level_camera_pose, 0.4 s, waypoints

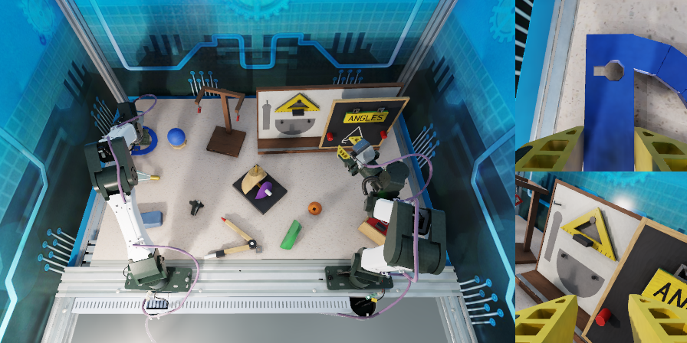R 270 742 519, -54 -4 84, 78 -40 48, 36. L -492 932 685, -34 83 45, 94 30 17, 32. Camera 961, -1 87 50, 100 1 0
R567686380446496584578460548036 L377733421466583545594530517032

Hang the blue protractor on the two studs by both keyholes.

L377733421466583544594530516024
